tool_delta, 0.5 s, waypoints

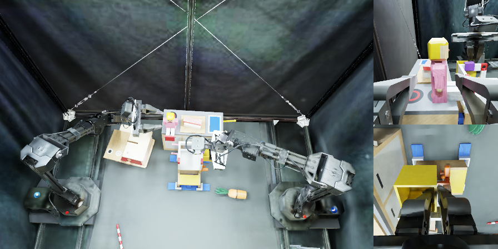R 123 1058 369, -25 97 2, -5 1 -100, 3. L -86 987 506, 100 -1 -3, -3 4 -100, 52. Camera 1245, 2 90 44, 100 -2 0

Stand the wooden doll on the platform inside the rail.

R500506500498499502516 L491506499498499497501
